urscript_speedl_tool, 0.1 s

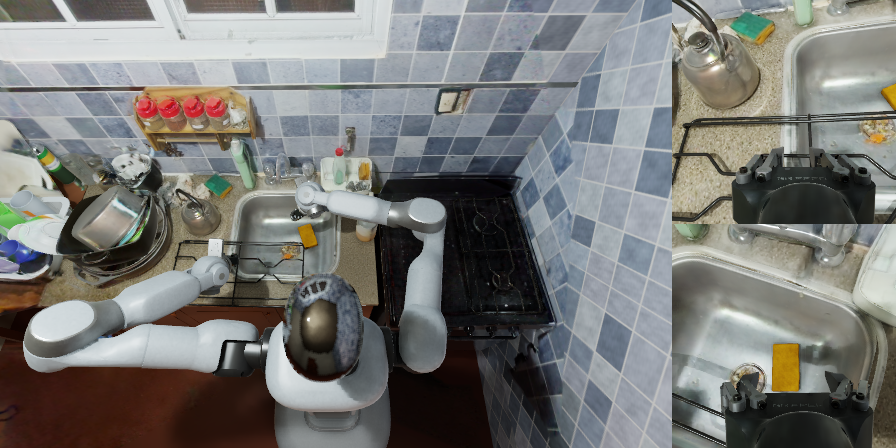R -117 1182 673, -11 94 31, 94 0 35, 80. L -387 1154 499, -12 82 56, 99 14 1, 32. Camera 1406, 0 88 47, 100 0 0

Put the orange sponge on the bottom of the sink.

halt
